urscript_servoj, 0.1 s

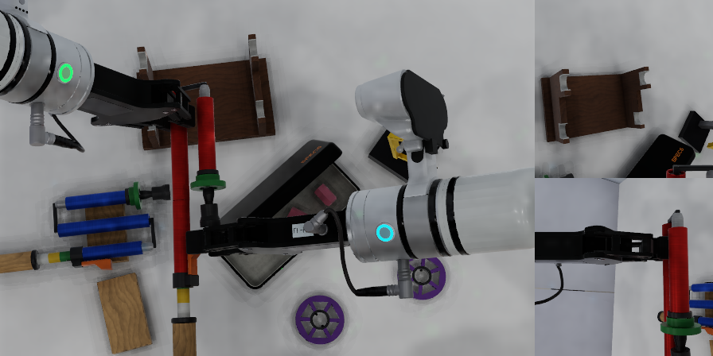R joints 19 102 -110 -101 -98 -58 210, 290 47 207, 14 86 -49, 1 -50 -87, 27. L joints -62 -87 110 56 89 81 160, 408 63 207, 1 -50 -86, -14 -86 50, 15. Camera 152 22 924, 25 -4 -97, -16 -99 0
servoj([0.3364, 1.7833, -1.9237, -1.7591, -1.7125, -1.0102, 3.6633]) # right
rq_move(143) # right
servoj([-1.0787, -1.5156, 1.9282, 0.9732, 1.5514, 1.4092, 2.7847]) # left
rq_move(195) # left

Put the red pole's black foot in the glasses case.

servoj([0.3673, 1.7813, -1.9058, -1.7184, -1.6932, -1.0200, 3.6481]) # right
rq_move(140) # right
rq_move(255) # left
